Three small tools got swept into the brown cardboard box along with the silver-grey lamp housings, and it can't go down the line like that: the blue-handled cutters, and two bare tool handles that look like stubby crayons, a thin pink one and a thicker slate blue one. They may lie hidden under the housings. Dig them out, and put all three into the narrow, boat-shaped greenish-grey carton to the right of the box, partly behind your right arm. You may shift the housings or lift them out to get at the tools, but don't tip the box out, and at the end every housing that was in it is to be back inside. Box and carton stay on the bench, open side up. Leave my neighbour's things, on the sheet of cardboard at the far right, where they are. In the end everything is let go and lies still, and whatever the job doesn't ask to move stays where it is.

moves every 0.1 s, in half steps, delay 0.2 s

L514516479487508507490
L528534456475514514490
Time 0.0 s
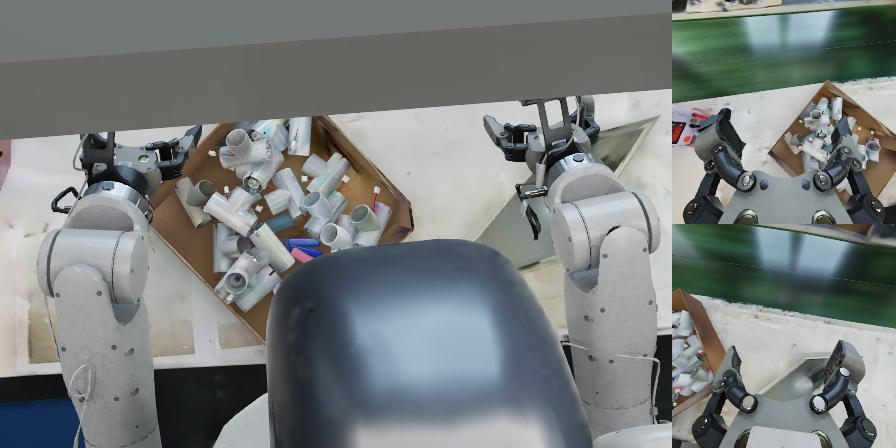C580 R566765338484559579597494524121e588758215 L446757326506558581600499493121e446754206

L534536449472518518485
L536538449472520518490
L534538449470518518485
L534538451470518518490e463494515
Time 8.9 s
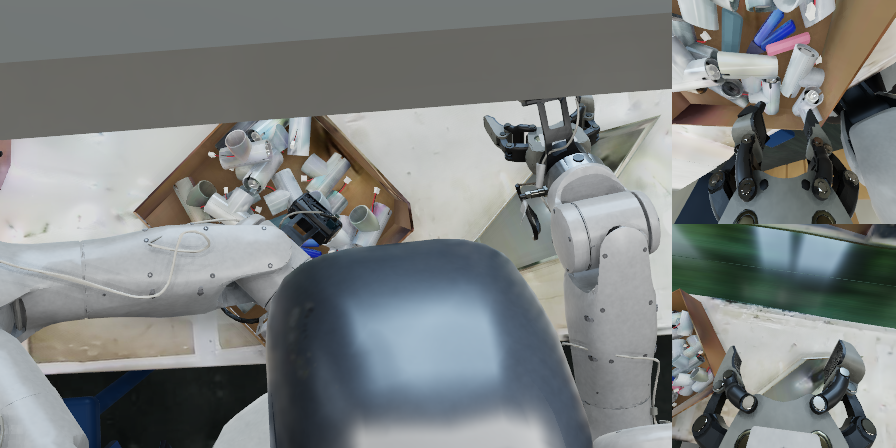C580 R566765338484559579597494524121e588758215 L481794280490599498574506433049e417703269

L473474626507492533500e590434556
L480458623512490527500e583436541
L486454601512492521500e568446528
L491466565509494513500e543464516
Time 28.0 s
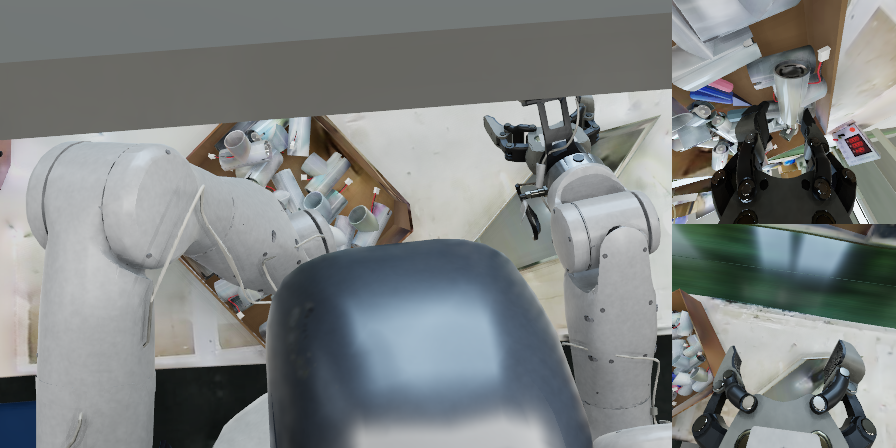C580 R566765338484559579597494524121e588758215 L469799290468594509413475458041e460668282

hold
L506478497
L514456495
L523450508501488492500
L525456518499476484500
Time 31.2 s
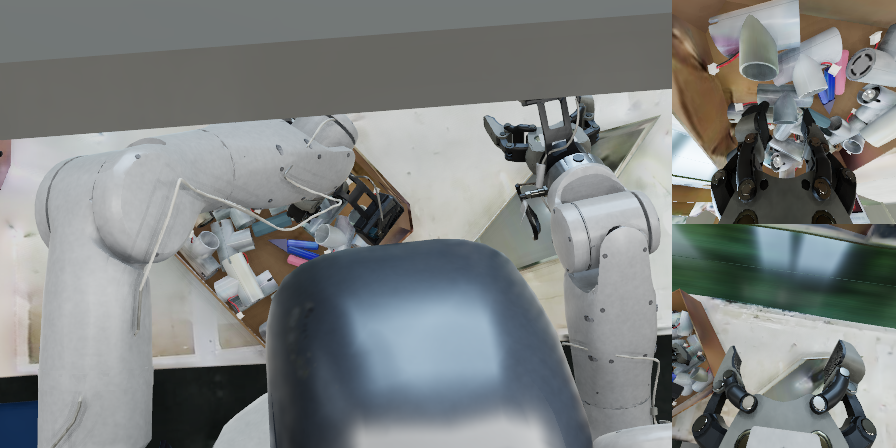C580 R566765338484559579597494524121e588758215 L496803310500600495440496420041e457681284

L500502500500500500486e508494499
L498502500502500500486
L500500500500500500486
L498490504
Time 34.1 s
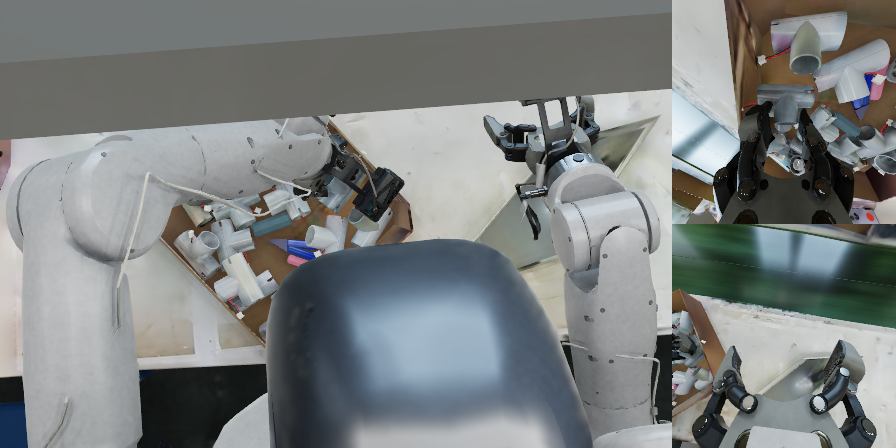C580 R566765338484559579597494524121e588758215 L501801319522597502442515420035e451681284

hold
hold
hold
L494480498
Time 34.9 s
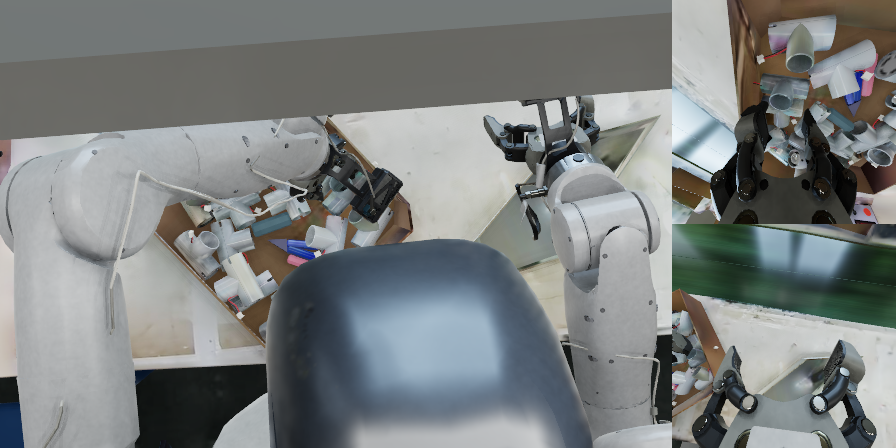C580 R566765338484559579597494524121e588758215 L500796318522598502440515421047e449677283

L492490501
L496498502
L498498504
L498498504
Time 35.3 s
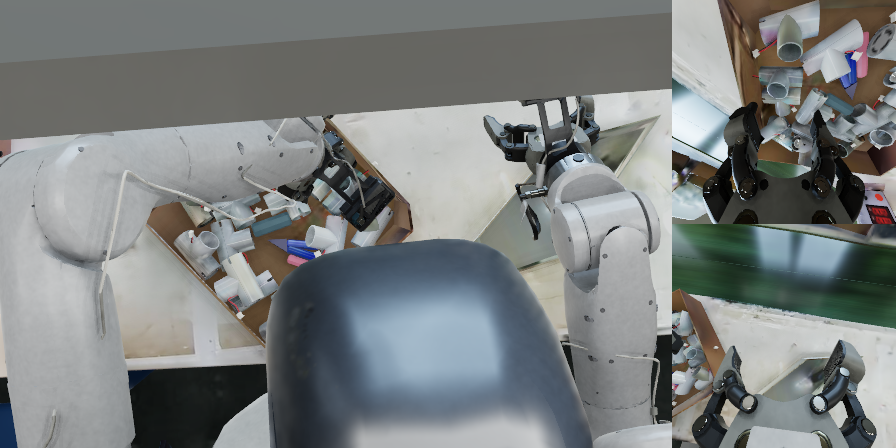C580 R566765338484559579597494524121e588758215 L498792318519598505433517428067e448671283

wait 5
L480508498504508502500e502494500
L434526493512526503500e502480496
L398536473512540505500e502472494
L403528464503534508500e502476494
L452510478500516506500e502488498
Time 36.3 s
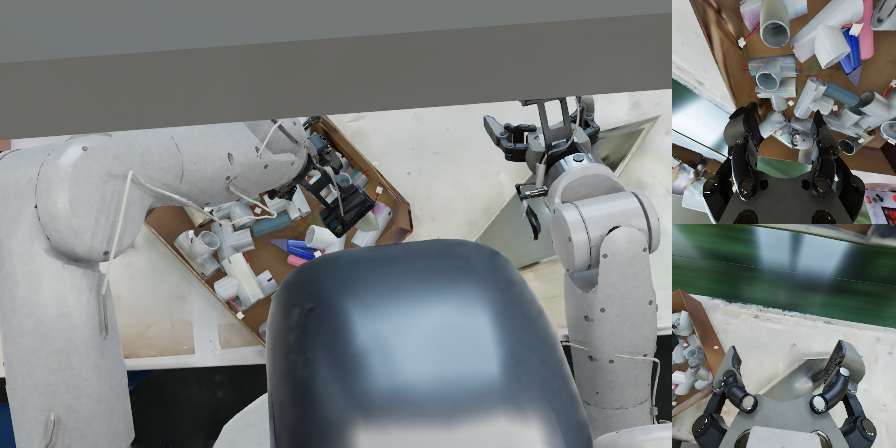C580 R566765338484559579597494524121e588758215 L490795318521597509424522438067e448669282

L491502493
L504500496
L502500496
L502500496
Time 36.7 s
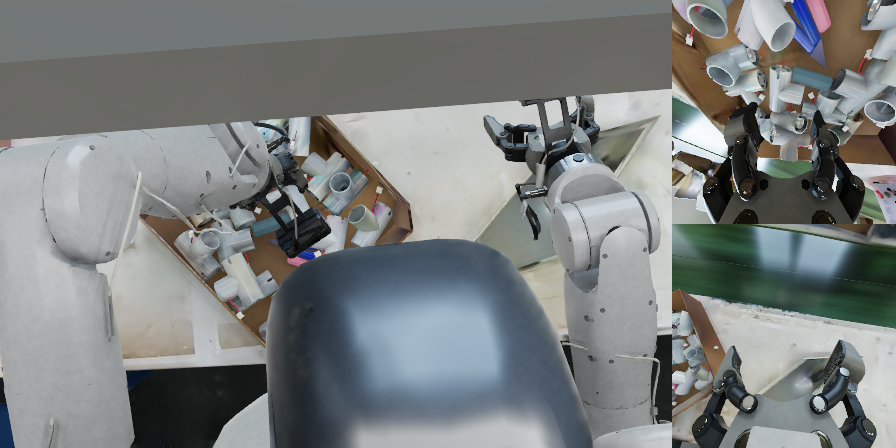C580 R566765338484559579597494524121e588758215 L481797315518598508417520447067e448667282

L504500498
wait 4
L506524500498500498500
L510548501
L508550497
L504538496
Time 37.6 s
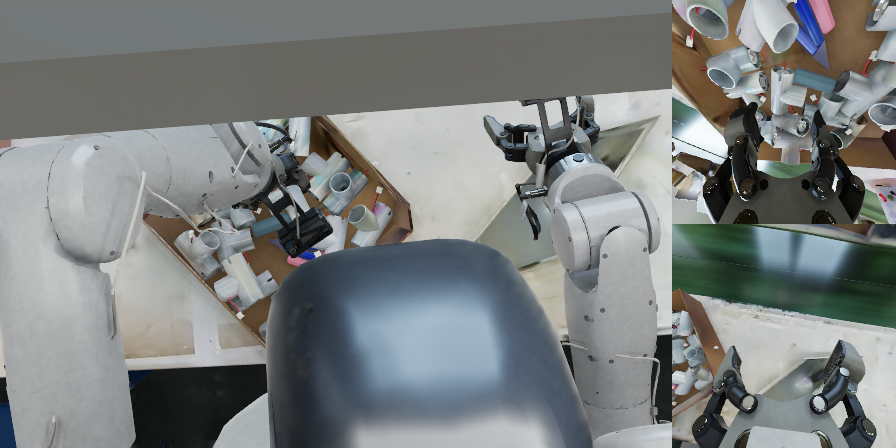C580 R566765338484559579597494524121e588758215 L482801316520598508418521447067e449669282

L504530500
L504528500
L502522500
L500514500
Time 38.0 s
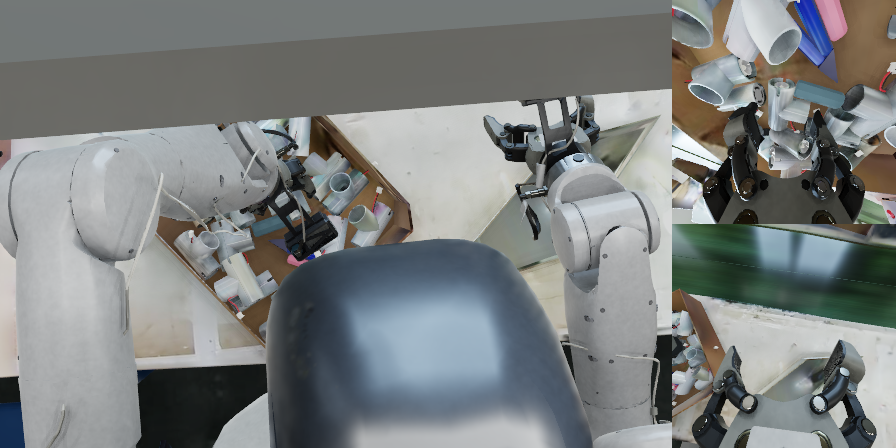C580 R566765338484559579597494524121e588758215 L484807315520598507417520447067e450676283

L498508498498500500474
L499506494498500500474
L497506490498500500483
L497508488496500500490
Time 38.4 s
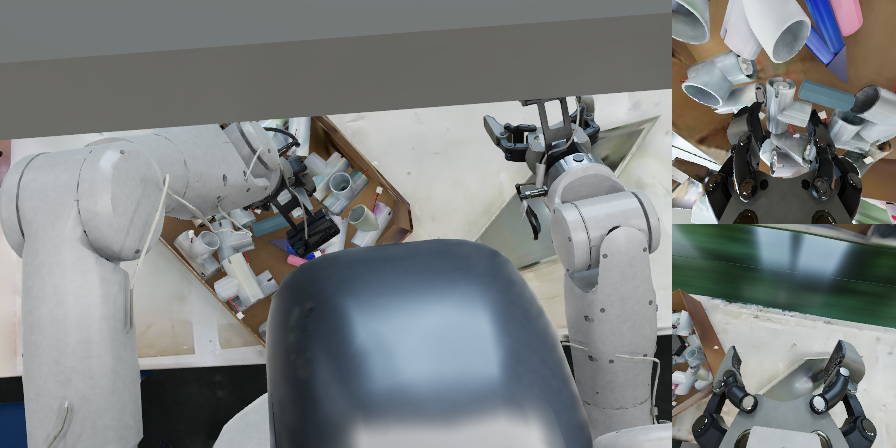C580 R566765338484559579597494524121e588758215 L484808317520598508418521447052e451677284

L495508488496500502491
L495508490498500502491
L495496484
L496486478
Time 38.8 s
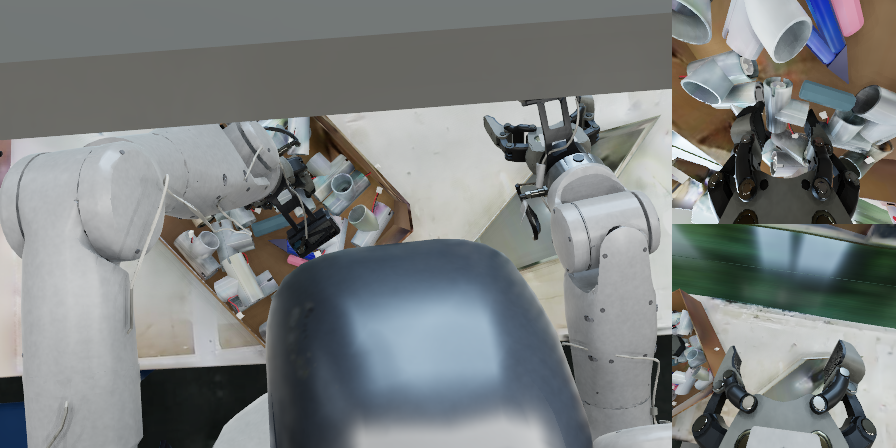C580 R566765338484559579597494524121e588758215 L484808317520598508418521447051e451676284

L497464484
L496448498498498500494
L500440506500498498494
L498440504500500500494
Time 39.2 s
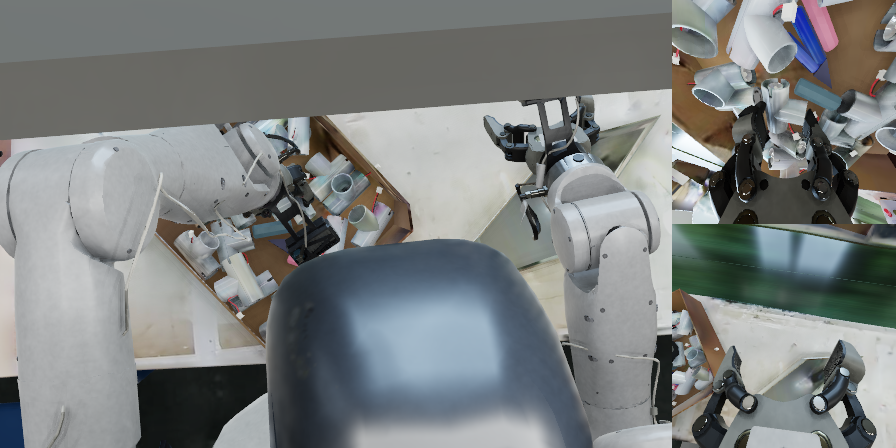C580 R566765338484559579597494524121e588758215 L484802314520598506417520447048e450672283

L498464502500500500504
L500486502
hold
hold
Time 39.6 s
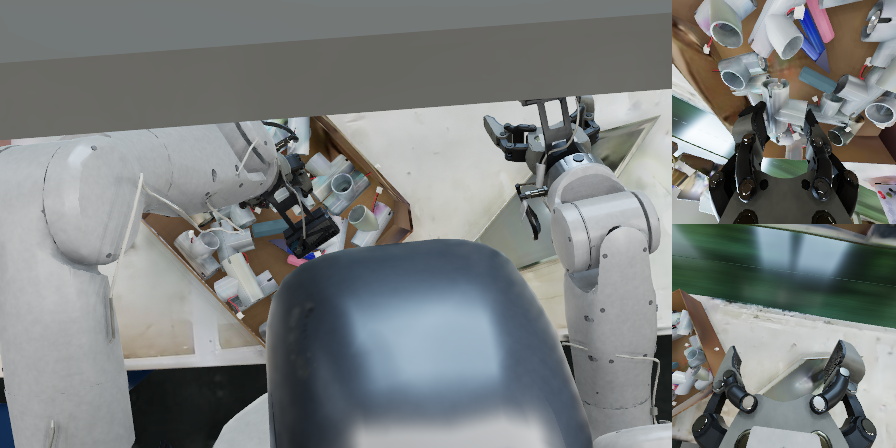C580 R566765338484559579597494524121e588758215 L484795314520598506417520447048e449664281

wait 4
L478478494497488508500
L459458489495476516500
L445466487497472518500
L437486483497472518500
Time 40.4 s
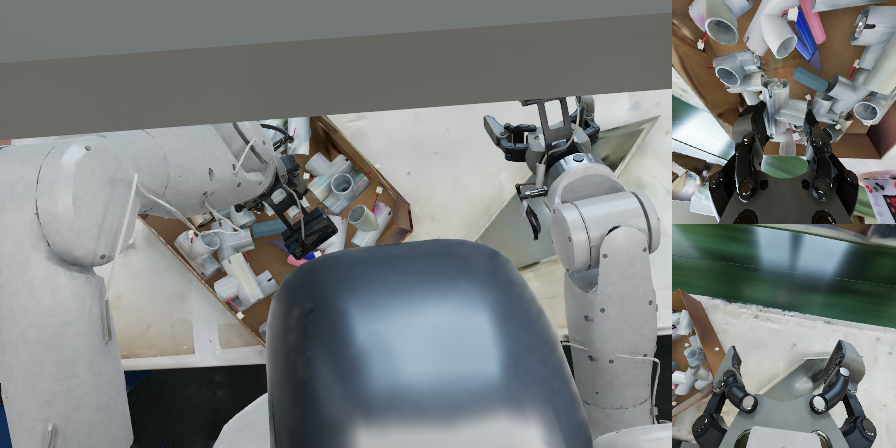C580 R566765338484559579597494524121e588758215 L479791312514599505422514439048e448662280

L428500476492472519500
L428502478492472519500
L457502488497484512500
L457504486497482512500
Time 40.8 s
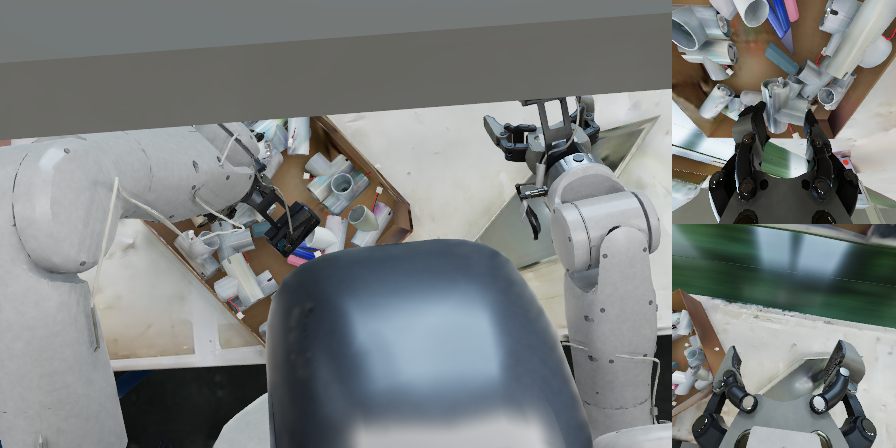C580 R566765338484559579597494524121e588758215 L468789309501600504434503425048e446657279

L439504481495474516500
L445526483495480514500
L465546489497488510500
L485538491498494504500
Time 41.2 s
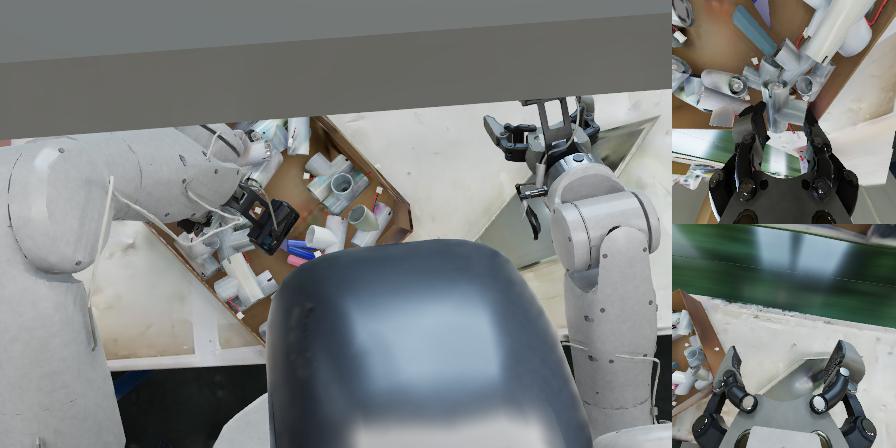C580 R566765338484559579597494524121e588758215 L456791306490600500447495415048e445658279

L495522494
L500518500
L498512498500500500518
L500506498500500502518
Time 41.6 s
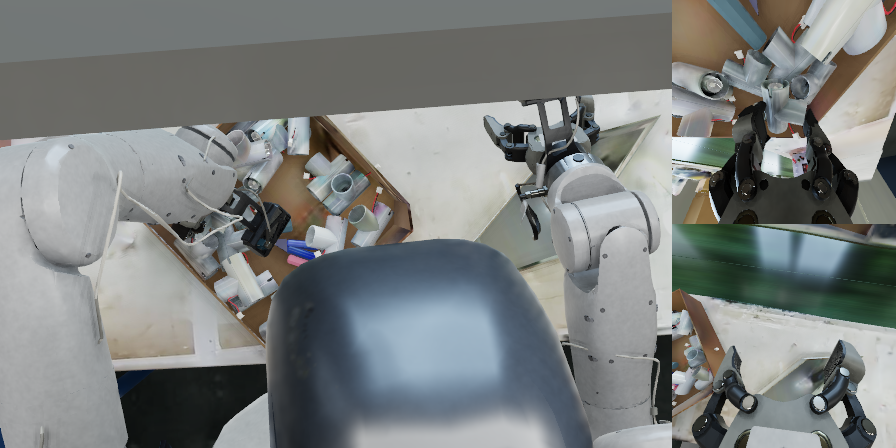C580 R566765338484559579597494524121e588758215 L454796305489599499450493414048e445662280

L500502498500500502512
L500502496
hold
hold
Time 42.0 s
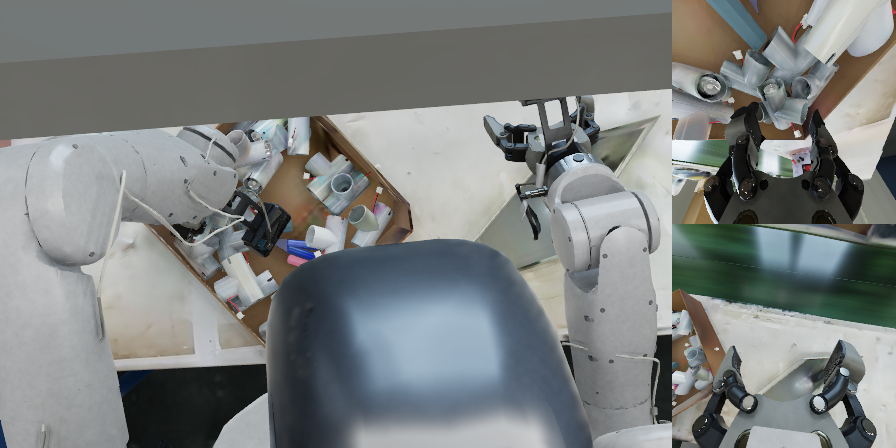C580 R566765338484559579597494524121e588758215 L454797305488599499450493414064e445662280

hold
L502478498
L506456500
L518450505501490492475
L524456502501480484475
L514474501501486488485
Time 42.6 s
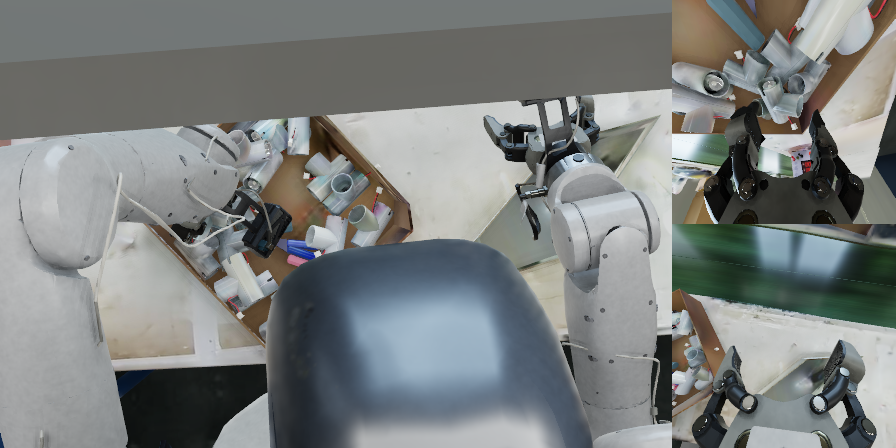C580 R566765338484559579597494524121e588758215 L455792304489599498451493413059e445660279

L506490504500496496500
hold
hold
hold
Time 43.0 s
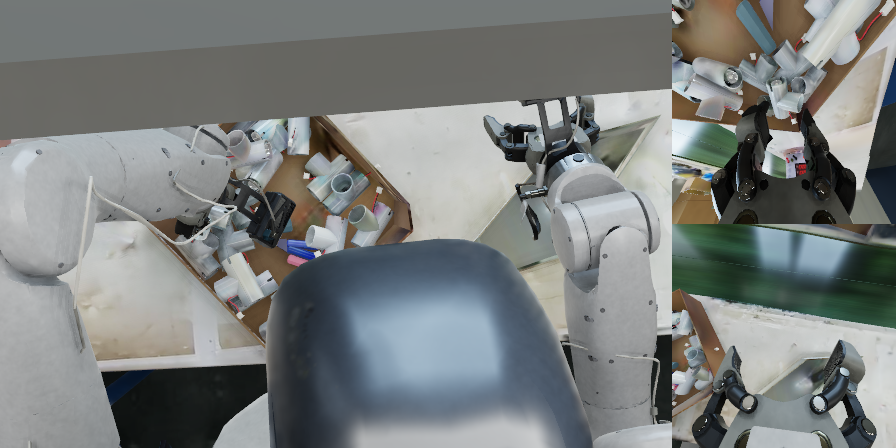C580 R566765338484559579597494524121e588758215 L457788304495600498457496410040e442657278

hold
L548514496503492490500e498516506
L650538482505474468500e493554517
L716544462500458456500e490584523
L676528456493464463500e493574517
L578510476495484484500e495536508
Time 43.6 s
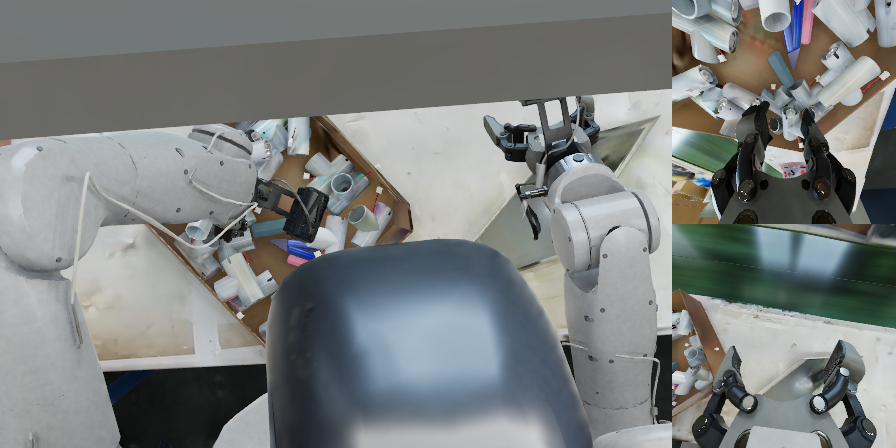C580 R566765338484559579597494524121e588758215 L476792302509600501470504405040e441661279

L512504497
hold
hold
hold
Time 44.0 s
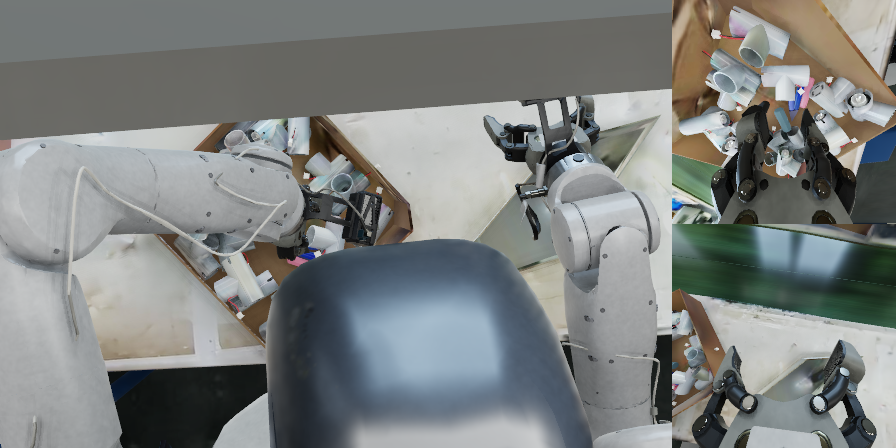C580 R566765338484559579597494524121e588758215 L492795298520598500481504402040e441670281

L506530500
L512558501500502500500
L511554493
L506536495
L506528499
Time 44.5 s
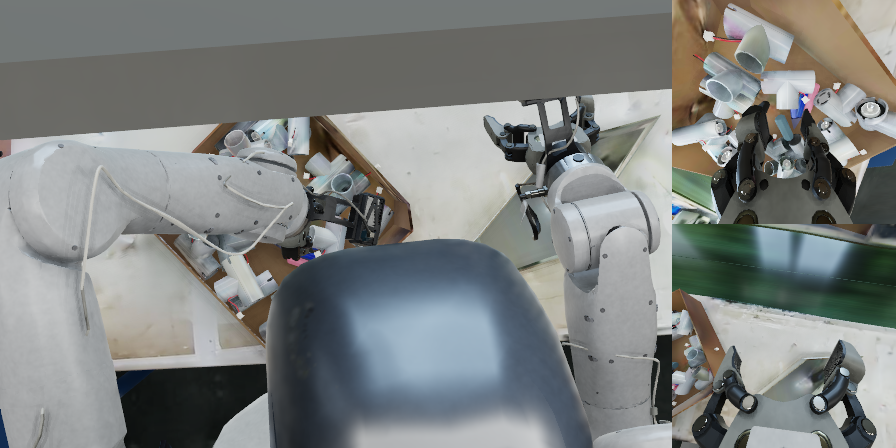C580 R566765338484559579597494524121e588758215 L494803298520598500481504402040e443675283

L504520498
L502514498
L500506500502502500478
L500502498502502500478
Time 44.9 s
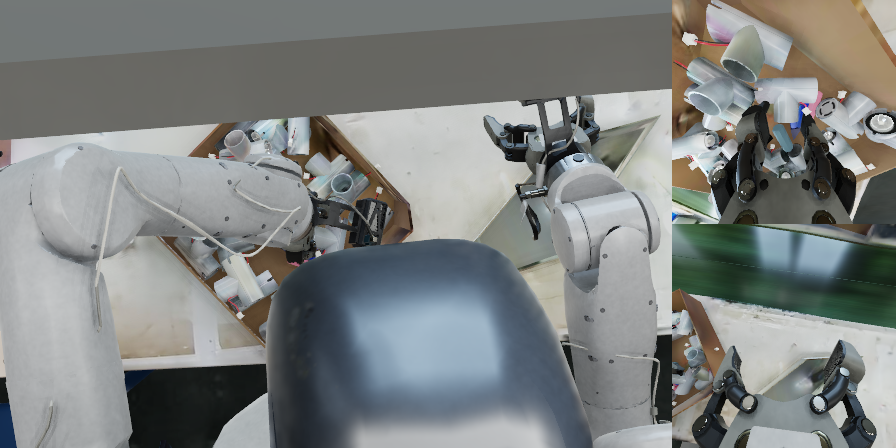C580 R566765338484559579597494524121e588758215 L495807298520598500481504402040e444679283

L500500496500500500486
L500500498498500500486
L500500498500500500486
L500490500
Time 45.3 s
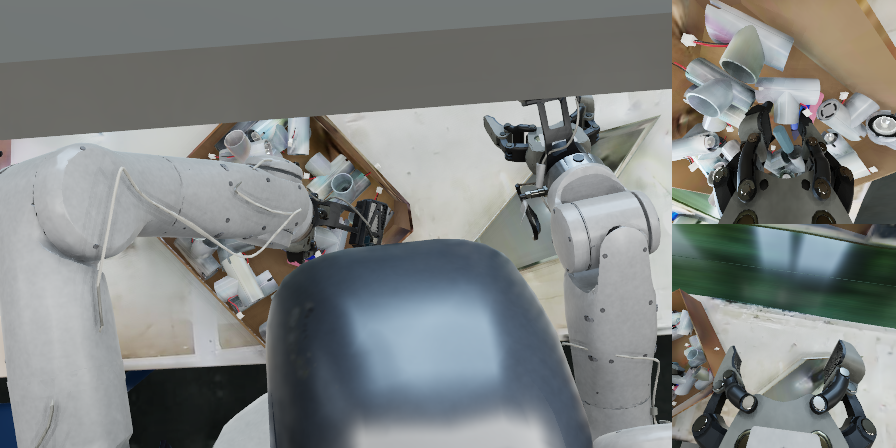C580 R566765338484559579597494524121e588758215 L495807298520598501481505402033e445679283

L498478498
L498454502
L500434504
L502454504
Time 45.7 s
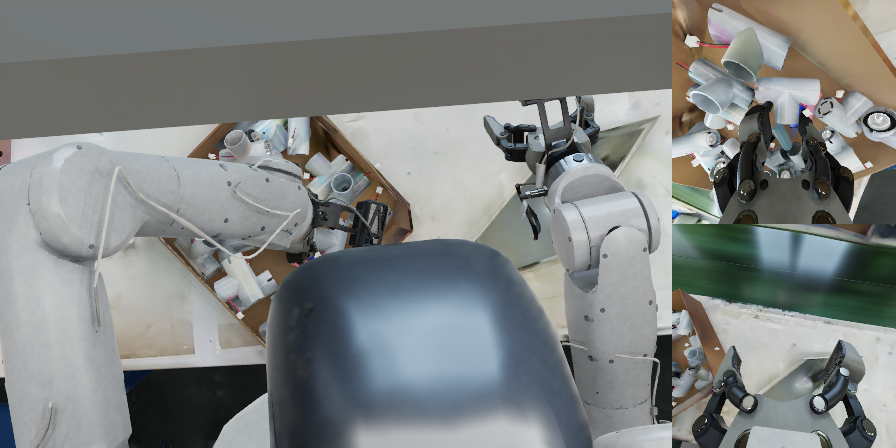C580 R566765338484559579597494524121e588758215 L494803297520598501481505402033e444676283

L502484504
hold
hold
hold
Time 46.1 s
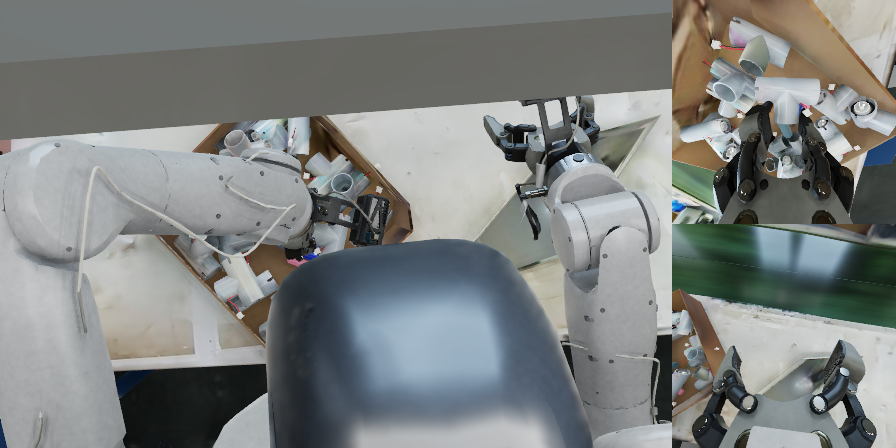C580 R566765338484559579597494524121e588758215 L495797298520598501480505402033e442671282

L496474528500506504490
L493450556499510508490
L497458582503510508490
L497478580503510508490
L497492558503508506490
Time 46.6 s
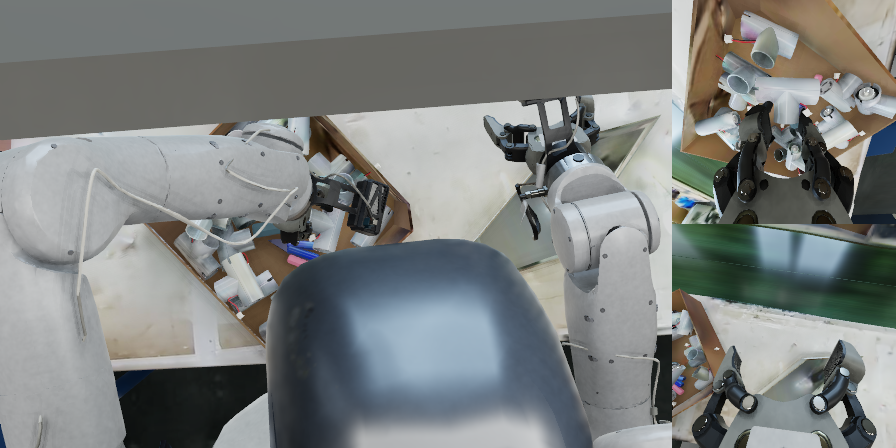C580 R566765338484559579597494524121e588758215 L493791306515599499475503403033e444669282

L498498554501508506490
L496502554500508506490
L495502556503506506490
L495504534
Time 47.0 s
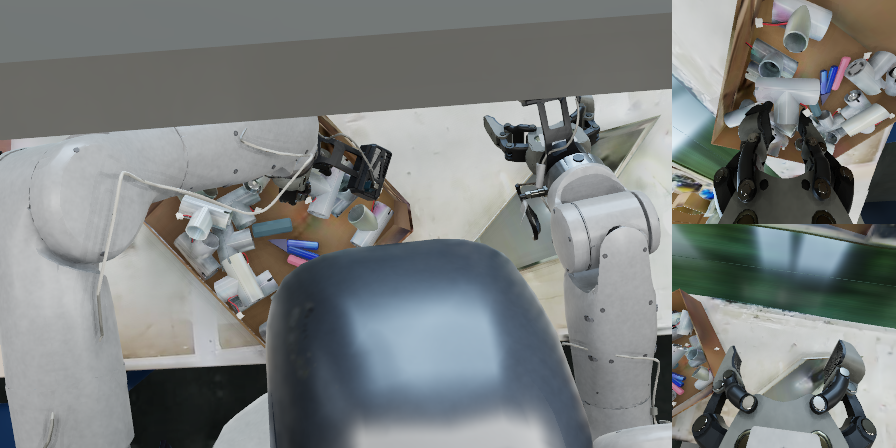C580 R566765338484559579597494524121e588758215 L493789317511599498469502405033e448670282

L501514518
L499524512500502502490
L499524508
L500520506
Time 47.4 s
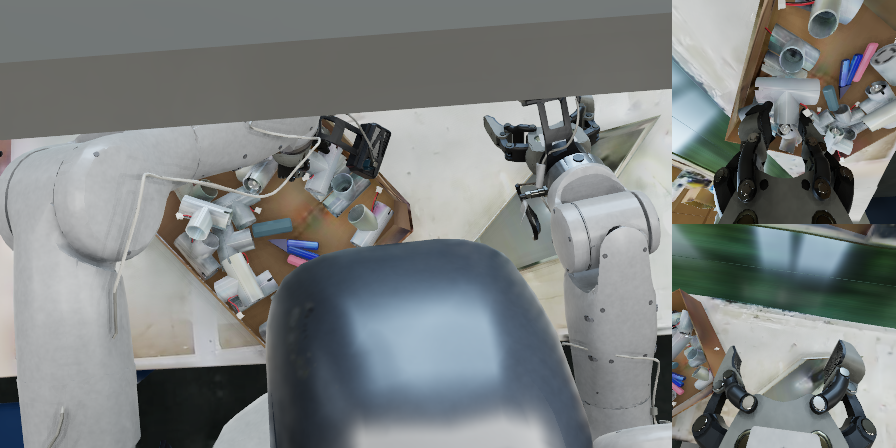C580 R566765338484559579597494524121e588758215 L492792324508600500467503406033e452674283

L500516506498502500490
L500516506
L502510504
L500512500
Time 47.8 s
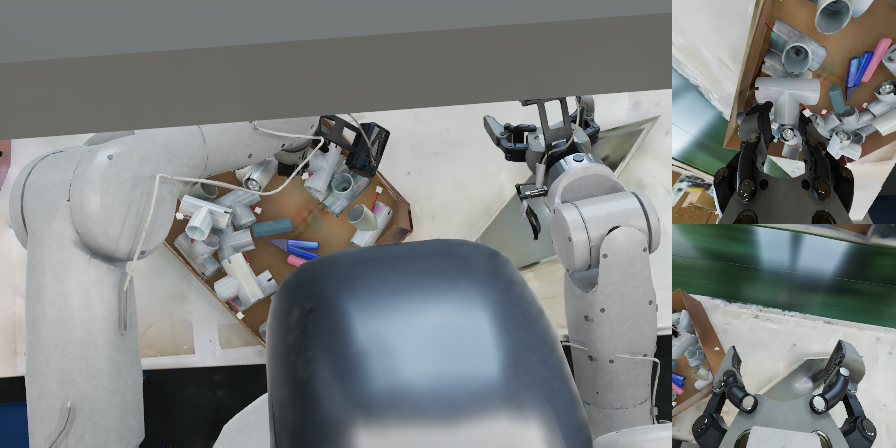C580 R566765338484559579597494524121e588758215 L492795326508600499466502406033e453677284

L502514500
L500512498e514504501
L502506498500502502514e512498499
L500500502502502502510
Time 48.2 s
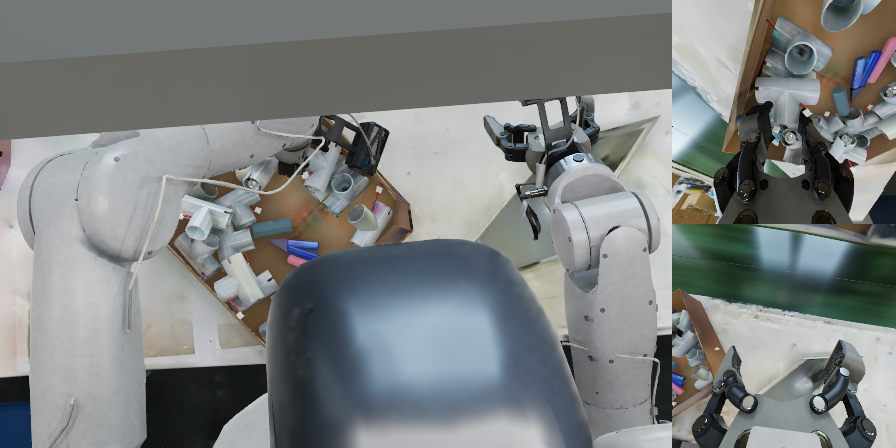C580 R566765338484559579597494524121e588758215 L492797326509600498466501406033e454679284

L500498502502500500506
hold
hold
hold
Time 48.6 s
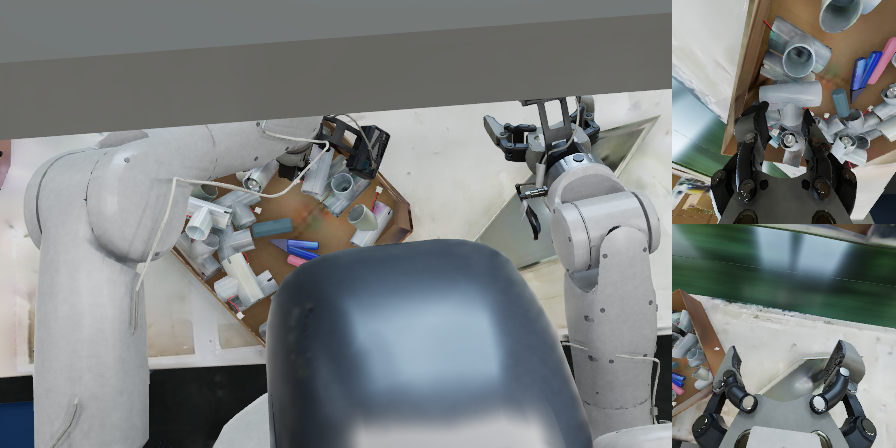C580 R566765338484559579597494524121e588758215 L492797326507600499465502406042e455679284

hold
hold
hold
hold
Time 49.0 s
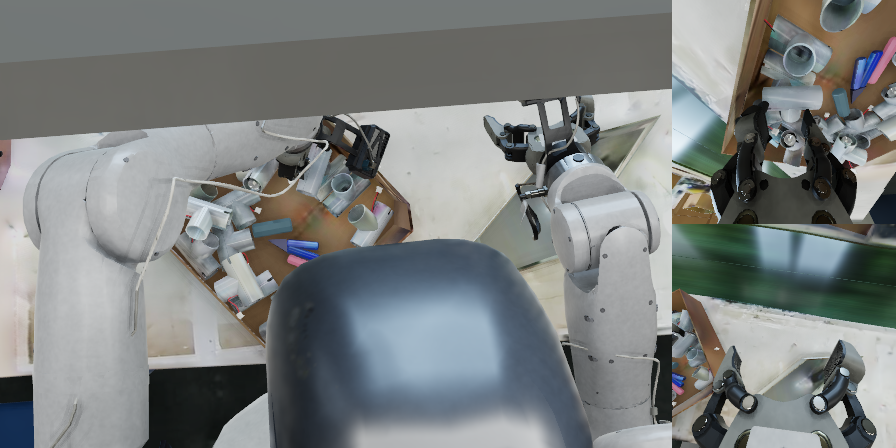C580 R566765338484559579597494524121e588758215 L492797326508600499465502406042e455678284

hold
R481506492496492496492 L498470500500500498500
R461512485493482489492 L496440502500500494500
R451514484491478487494 L496424506500500494500
R471506492497488492500 L498454502
R469506491497486492492 L482462497501500492500
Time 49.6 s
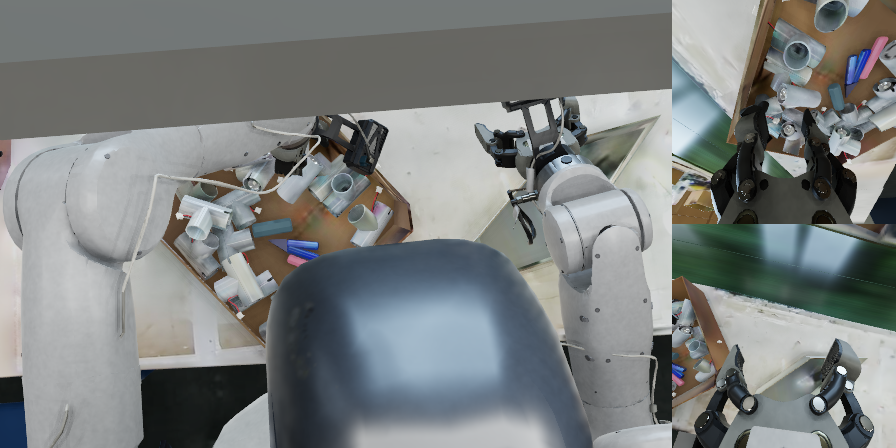C580 R559767335480563575594490534113e589758216 L491788326510599499466503406042e451672283

R457512484491480489492 L463454487501500486500
R453512484491478489495 L456448492503498484500
R453512486493480489491 L449464486501500486500
R453514484493480487492 L437476481501500488500
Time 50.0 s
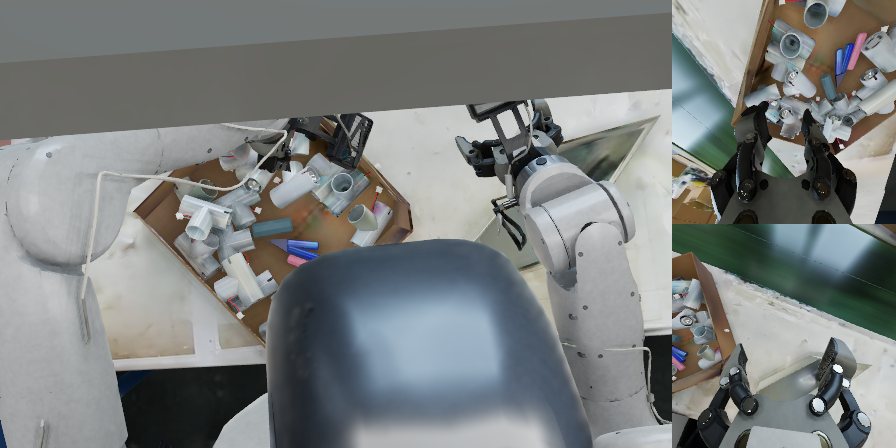C580 R552769332475568569588486545105e590758219 L486779325519598501466507406042e441664280

R451514484491478487495e516496529 L429482480501498488500
R471508492495486492500e518496524 L459488487501498492500
R473508492497486492492 L457490486501498492500
R463514485493482489492 L448484480501502488500e452484470
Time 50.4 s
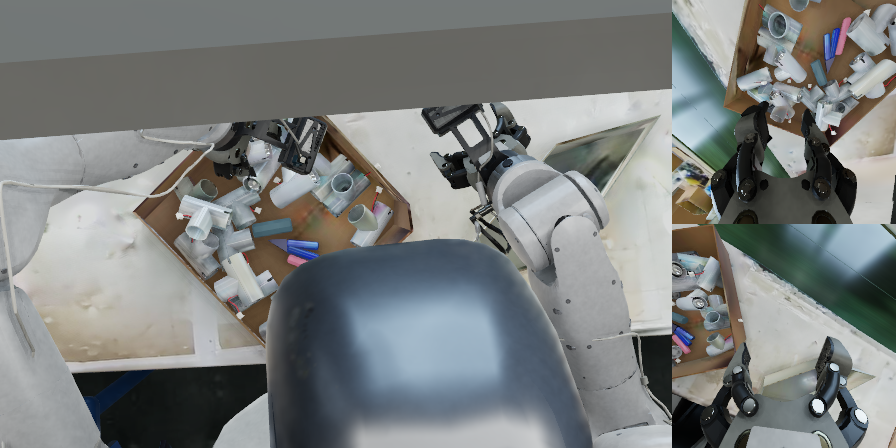C580 R543772329472573562580483557098e592757224 L474775321526596501467510406042e428659274

R453514482491478487495 L427482480501498488500e441484461
R471506492495488494500 L457490488500498494500
R469506491497488494492e512494529 L457490486501498492500
R459514487493482489492e513492537 L448484480501502488500
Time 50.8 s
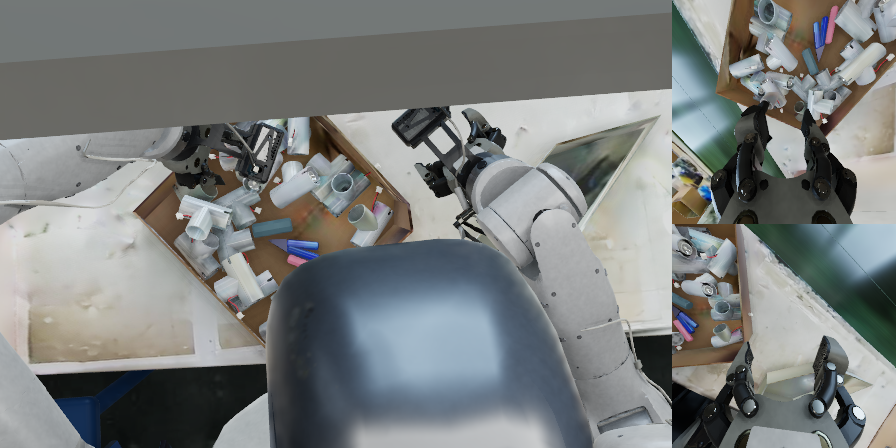C580 R536775325471578555572480567090e592757229 L463773318533594502468514406042e418657268

R453516482491478487495 L427482480499498486500
R473508492495486492500 L457488488499498492500
R469506491497486494492 L455490488500498494500
R459512487493482489492e505488543 L445484481501500488500
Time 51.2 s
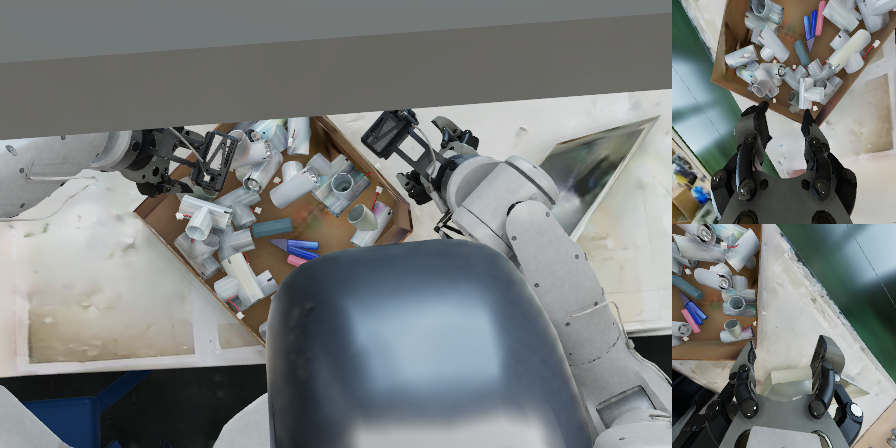C580 R529777322470583547562479576082e593755236 L453770315541591502469516406042e409657261

R449514482491478487495e504484552 L430484478501498486500
R476506494497488492500 L455490490500498494500
R474506494497488492492 L457488490500498494500
R461514487493482489492e530462575 L445482483501500488500
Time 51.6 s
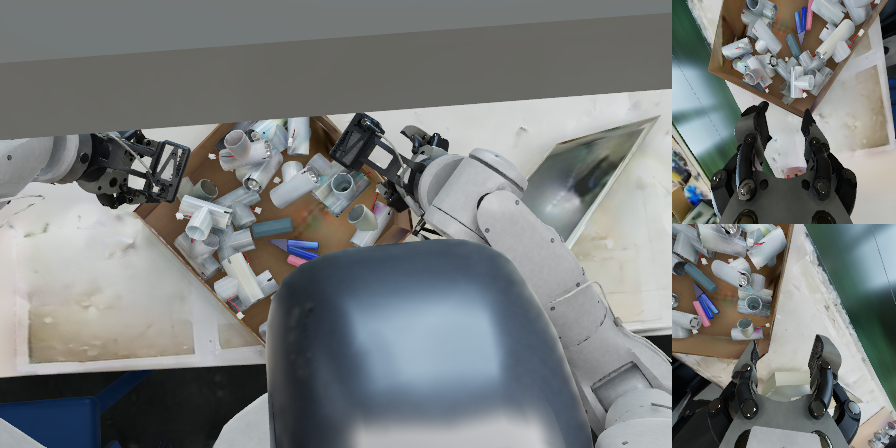C580 R521780319470587540551479583075e593753244 L443767311548588503470519407042e402657254

R459514487493478485495 L425484482501496488500
R482508499497486490500 L455490490502496494500
R476506496497488492492e504470550 L457490490503498492500
R463512487493482487492e497460564 L445482483501500488500
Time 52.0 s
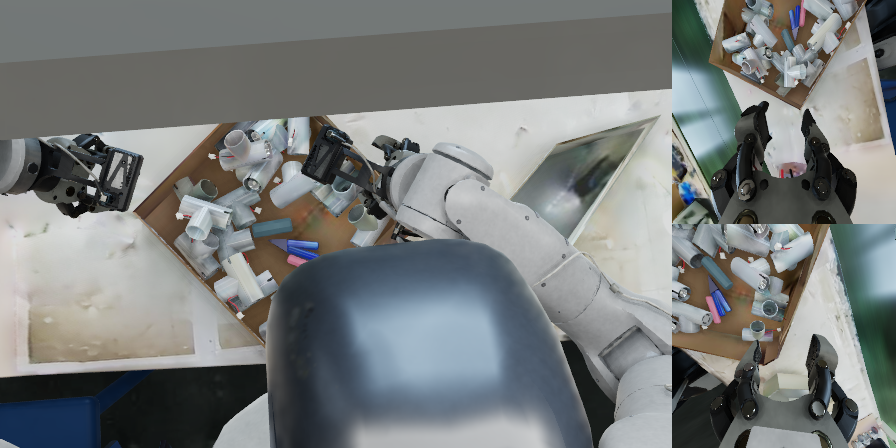C580 R514782316472590532540481590067e595747255 L433764308554584504472522407042e397659248

R457512486493478485495 L425484480501498488500
R474506496497488492500 L455490490500498494500
R470506494497486492492 L455492488500498494500
R463512487493482489492e474464548 L445484483501500488500
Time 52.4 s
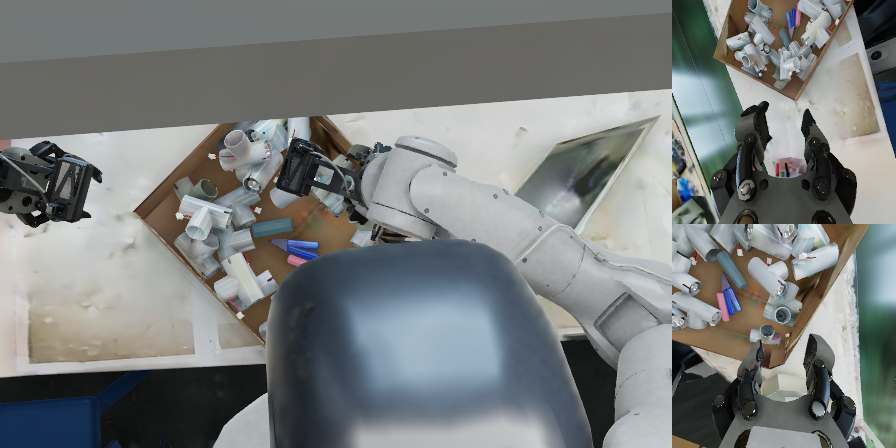C580 R507784313475594525528483594059e592741265 L422761305560580505474525407042e393660243

R453512486493478487495e461460553 L425484480501498488500
R472506496499488492500 L453492488500498494500
R463508491495484490491 L482504495
R446518479489474485492e435466539 L498504496
